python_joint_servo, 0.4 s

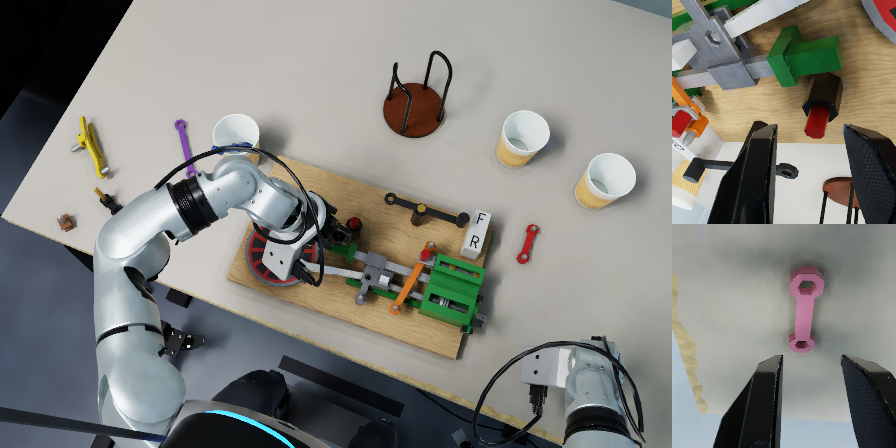R joints -93 -81 117 11 0 8 54, 281 -342 56, 9 -33 -94, 97 23 1, 26. L joints -72 51 -54 11 52 -62 -39, 319 70 97, 27 -36 -89, 29 91 -28, 32. Camera 61 -52 944, 30 14 -94, 43 -90 0
right.servo_j([-1.624, -1.408, 2.046, 0.190, -0.005, 0.133, 0.945])
right.gripper.move(0.026)
left.servo_j([-1.264, 0.883, -0.936, 0.190, 0.903, -1.079, -0.680])
left.gripper.move(0.032)

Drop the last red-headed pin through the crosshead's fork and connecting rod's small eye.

right.gripper.move(0.027)
left.servo_j([-1.315, 0.895, -0.936, 0.018, 1.486, -1.188, -0.300])
left.gripper.move(0.033)
